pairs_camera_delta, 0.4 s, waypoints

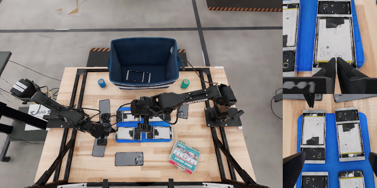R -12 124 777, -47 34 82, 4 -91 41, 79. L -162 221 854, 66 34 67, -3 90 -43, 0. Camera 928, -1 -42 -91

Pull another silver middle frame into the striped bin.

R: position x=-12 y=+97 z=+70 rotation rx=-1.3 ry=+3.9 rz=-2.4 grip=+1 | L: position x=+0 y=+0 z=+0 rotation rx=+0.0 ry=-0.1 rz=-0.1
